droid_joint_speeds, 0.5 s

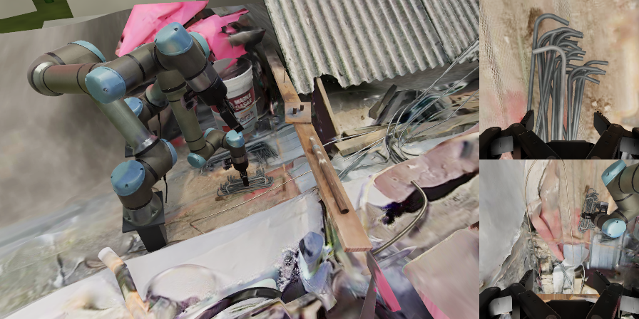R joints 45 -127 111 -96 -69 -41, 379 -267 523, 49 1 -87, -1 100 0, 87. L joints 44 -49 123 -171 -83 -41, 477 -44 -41, 17 2 -99, 6 100 3, 88. Camera 216 -903 1032, 18 67 -72, 97 -26 0

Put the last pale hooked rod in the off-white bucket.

[0.00, 0.00, 0.00, 0.00, 0.00, 0.00, 0.00, 0.00, 0.00, 0.00, -0.01, 0.00, 0.04, 0.46]
